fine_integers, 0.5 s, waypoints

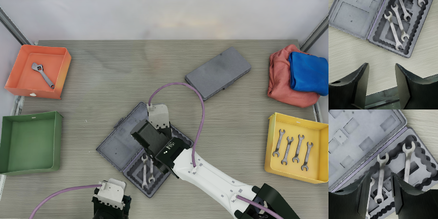R 333 19 62, 55 13 -83, 18 -98 -4, 32. L 159 121 128, 77 -23 -59, -28 -96 2, 44. Camera 135 -7 863, 37 1 -93, 1 -100 0
33271,1941,6156,-29137,-2415,-8858,3221,15890,12139,12844,26578,-3635,13447,4361

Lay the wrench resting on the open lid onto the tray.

32981,3447,5913,-29633,-1525,-8704,3176,15913,12166,12861,26576,-3623,13477,4392
